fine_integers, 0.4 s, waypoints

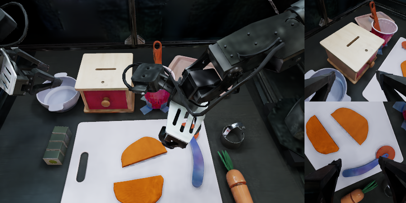R -49 -92 129, 13 26 -96, 91 -41 1, 63. L 87 183 177, 49 -66 -57, -78 -62 6, 63. Camera -315 -37 537, 65 -3 -76, -4 -100 0
-4860,-9228,12940,-24909,-16153,-3786,6340,8745,18258,17732,22179,-10252,11284,6340

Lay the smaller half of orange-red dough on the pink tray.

-11267,-2559,7001,-21797,-21378,-2567,6340,8745,18255,17736,22178,-10252,11284,6340
